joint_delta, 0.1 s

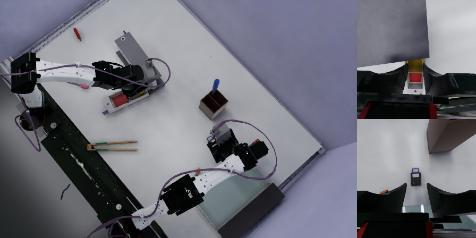R joints -12 134 114 -75 -45 -96, 451 -295 59, 8 71 -70, 99 -11 0, 58. L joints -33 104 74 -31 -9 -16, 353 93 67, 48 -13 -87, -26 -97 1, 40. Camera 199 -348 1356, 15 18 -97, 75 -66 0

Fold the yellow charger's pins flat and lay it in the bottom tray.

R500500500499500500501 L501506487505502500480
